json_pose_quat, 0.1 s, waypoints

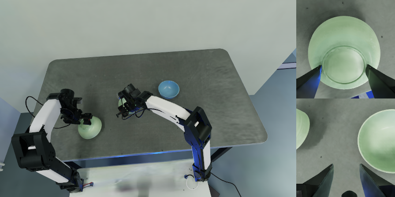R 329 55 135, 26 47 -84, 61 -75 -23, 34. L 286 273 103, 0 -21 -98, -21 -96 20, 62. Camera -132 -39 948, 54 -4 -84, -8 -100 -1
{"right": {"position": [0.329, 0.055, 0.135], "rotation": [0.193, -0.915, -0.293, -0.202], "gripper": 0.034}, "left": {"position": [0.286, 0.273, 0.103], "rotation": [0.104, 0.989, -0.105, 0.012], "gripper": 0.062}}

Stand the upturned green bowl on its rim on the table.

{"right": {"position": [0.332, 0.062, 0.122], "rotation": [0.119, -0.912, -0.331, -0.213]}, "left": {"position": [0.284, 0.278, 0.095], "rotation": [0.029, 0.993, -0.114, 0.002], "gripper": 0.046}}
